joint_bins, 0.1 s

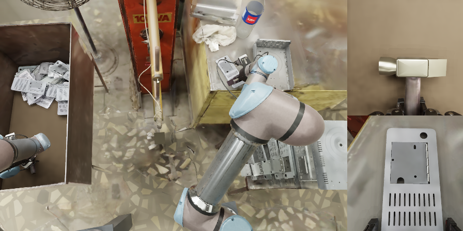R joints 53 -42 95 -153 -77 125, 664 -515 4, 25 8 -97, 33 -94 0, 88. L joints 115 -29 102 -156 -89 -166, 444 615 -167, -12 -3 -99, 20 -98 0, 22. Camera 179 -32 1147, 28 -10 -95, -17 -98 5

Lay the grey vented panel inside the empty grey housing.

128 128 128 128 128 128 139 128 128 128 128 128 128 0
